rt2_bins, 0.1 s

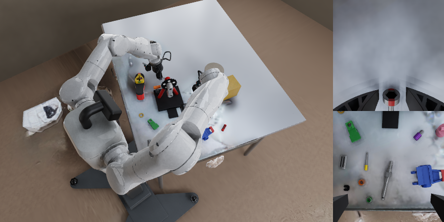R 391 -122 334, -5 21 -98, 94 -32 -12, 89. L 530 354 19, 15 -8 -99, 49 87 0, 38. Camera -6 -449 1199, 30 41 -86, 81 -59 0

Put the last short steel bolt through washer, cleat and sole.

0 128 128 128 128 128 128 2 128 128 128 128 128 128 159
